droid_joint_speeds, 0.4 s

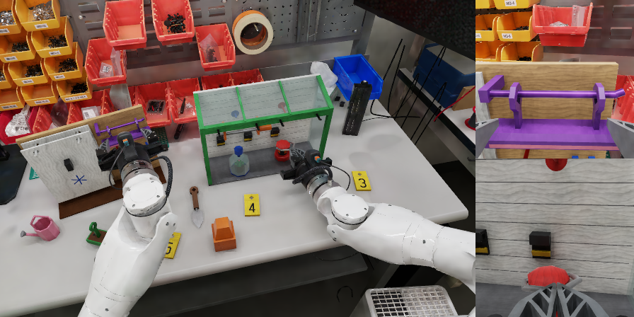R joints -12 -33 -17 -95 83 -19 -27, 662 -184 72, 96 24 -15, 24 -97 0, 0. L joints 61 -66 -68 -112 -48 40 62, 628 265 210, 93 34 -15, 34 -94 0, 82. Camera -8 10 774, 69 -3 -73, -8 -100 -3

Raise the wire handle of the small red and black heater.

[0.08, -0.09, 0.06, 0.08, 0.09, 0.12, 0.01, 1.00, 0.04, 0.06, 0.05, -0.13, -0.10, -0.01, 0.14, 0.00]
